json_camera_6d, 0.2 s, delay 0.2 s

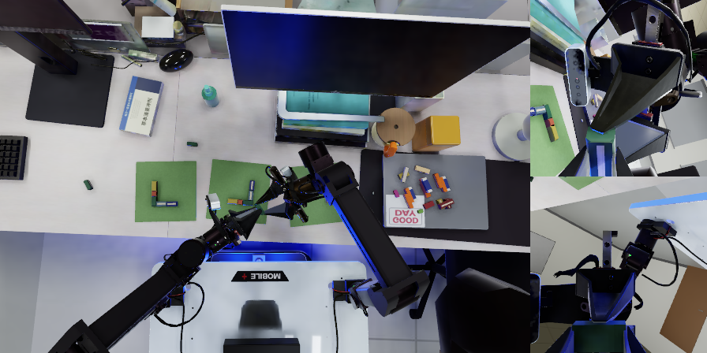R -4 77 750, -85 40 35, 51 78 35, 30. L -21 89 752, 82 -56 10, 26 22 -94, 14. Camera 958, 3 -9 -100
{"right": {"position": [-0.004, 0.077, 0.750], "rotation": [0.139, -0.476, 0.868, 0.514, 0.784, 0.348], "gripper": 0.030}, "left": {"position": [-0.021, 0.089, 0.752], "rotation": [-0.504, -0.799, -0.328, 0.263, 0.220, -0.939], "gripper": 0.014}}

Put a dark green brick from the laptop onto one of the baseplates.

{"right": {"position": [-0.001, 0.077, 0.749], "rotation": [0.139, -0.475, 0.869, 0.514, 0.784, 0.347], "gripper": 0.044}, "left": {"position": [-0.021, 0.089, 0.752], "rotation": [-0.505, -0.798, -0.329, 0.264, 0.219, -0.939], "gripper": 0.000}}
